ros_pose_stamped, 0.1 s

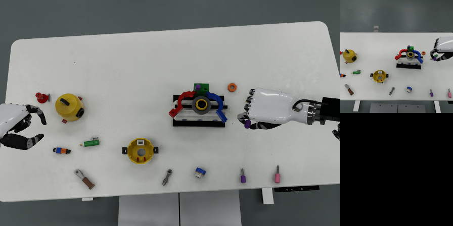R 363 -176 195, -34 36 -87, 45 87 19, 13, tips -41 131 185, -46 166 205, -49 122 151, -69 128 142, -89 134 133. L 349 346 220, -1 -65 -76, 99 -12 9, 23, tips 37 99 198, 41 158 210, 44 111 155, 65 115 148, 87 119 142. Camera 158 27 959, 30 0 -95, 0 -100 0
right_pose: {position: {x: 0.3634, y: -0.1762, z: 0.1947}, orientation: {x: -0.207, y: -0.944, z: -0.145, w: 0.211}}
right_gripper: {position: 0.0130}
right_thumb: {thumb_x: -0.0412, thumb_y: 0.1307, thumb_z: 0.1855}
right_index: {index_x: -0.0457, index_y: 0.1664, index_z: 0.2045}
right_middle: {middle_x: -0.0492, middle_y: 0.1218, middle_z: 0.1515}
right_ring: {ring_x: -0.0689, ring_y: 0.1280, ring_z: 0.1417}
right_little: {little_x: -0.0887, little_y: 0.1344, little_z: 0.1328}
left_pose: {position: {x: 0.3489, y: 0.3458, z: 0.2196}, orientation: {x: 0.711, y: 0.611, z: -0.230, w: 0.260}}
left_gripper: {position: 0.0232}
left_thumb: {thumb_x: 0.0374, thumb_y: 0.0989, thumb_z: 0.1977}
left_index: {index_x: 0.0407, index_y: 0.1580, index_z: 0.2103}
left_middle: {middle_x: 0.0438, middle_y: 0.1114, middle_z: 0.1549}
left_ring: {ring_x: 0.0655, ring_y: 0.1153, ring_z: 0.1484}
left_little: {little_x: 0.0870, little_y: 0.1186, little_z: 0.1422}

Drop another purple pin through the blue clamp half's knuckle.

right_pose: {position: {x: 0.3696, y: -0.1719, z: 0.1988}, orientation: {x: -0.224, y: -0.934, z: -0.166, w: 0.225}}
right_gripper: {position: 0.0000}
right_index: {index_x: -0.0457, index_y: 0.1662, index_z: 0.2045}
right_middle: {middle_x: -0.0492, middle_y: 0.1218, middle_z: 0.1514}
left_pose: {position: {x: 0.3489, y: 0.3459, z: 0.2196}, orientation: {x: 0.712, y: 0.611, z: -0.230, w: 0.260}}
left_gripper: {position: 0.0250}
left_thumb: {thumb_x: 0.0374, thumb_y: 0.0994, thumb_z: 0.1977}
left_index: {index_x: 0.0407, index_y: 0.1575, index_z: 0.2102}
